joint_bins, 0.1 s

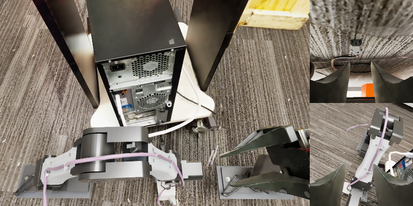R joints 59 29 62 -43 -47 -21, -22 -120 537, -28 95 -12, 92 30 24, 44. L joints -87 132 66 -25 -17 86, 101 -26 60, 29 5 -96, -11 99 1, 34. Camera -75 9 895, 43 0 -90, 0 -100 1

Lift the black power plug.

128 128 129 129 129 129 130 128 128 128 128 128 128 101
